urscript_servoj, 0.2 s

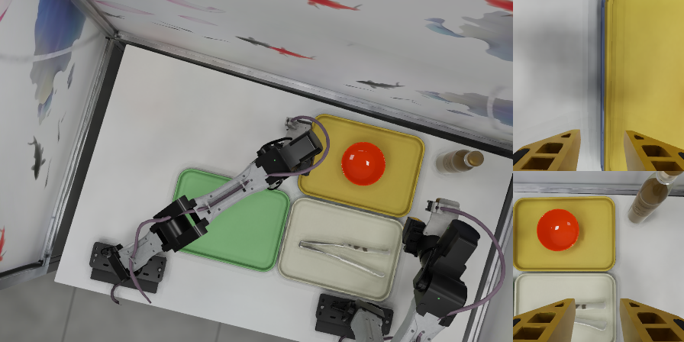R joints -13 76 98 -84 -6 -10, 269 -354 319, 47 1 -88, -2 -100 -2, 31. L joints -45 134 113 -49 3 -46, 375 -75 59, 21 -27 -94, -2 -96 28, 31. Camera 255 1 1543, 4 2 -100, 22 -98 -1
servoj([-0.2315, 1.3316, 1.7064, -1.4744, -0.1113, -0.1779]) # right
rq_move(170) # right
servoj([-0.7831, 2.3454, 1.9775, -0.8563, 0.0572, -0.7969]) # left
rq_move(171) # left

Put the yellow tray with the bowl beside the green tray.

rq_move(169) # right
servoj([-0.7819, 2.3489, 2.0000, -0.8529, 0.0297, -0.8130]) # left
rq_move(170) # left
